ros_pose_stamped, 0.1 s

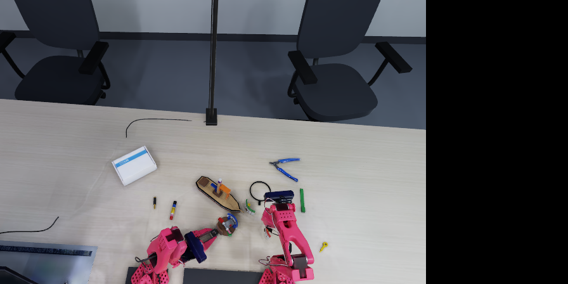R 145 -175 58, 0 -1 -100, 38 93 -1, 3. L 123 15 18, 51 -74 -43, -83 -56 0, 19. Camera -105 24 878, 57 0 -82, 4 -100 3
right_pose: {position: {x: 0.1446, y: -0.1746, z: 0.0582}, orientation: {x: 0.193, y: 0.981, z: -0.004, w: 0.002}}
right_gripper: {position: 0.0030}
left_pose: {position: {x: 0.1226, y: 0.0153, z: 0.0181}, orientation: {x: 0.747, y: -0.395, z: 0.473, w: 0.248}}
left_gripper: {position: 0.0193}

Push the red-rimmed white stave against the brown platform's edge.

right_pose: {position: {x: 0.1501, y: -0.1422, z: 0.0580}, orientation: {x: 0.092, y: 0.996, z: -0.005, w: 0.000}}
right_gripper: {position: 0.0000}
left_pose: {position: {x: 0.1197, y: 0.0150, z: 0.0167}, orientation: {x: 0.748, y: -0.394, z: 0.473, w: 0.248}}
left_gripper: {position: 0.0000}
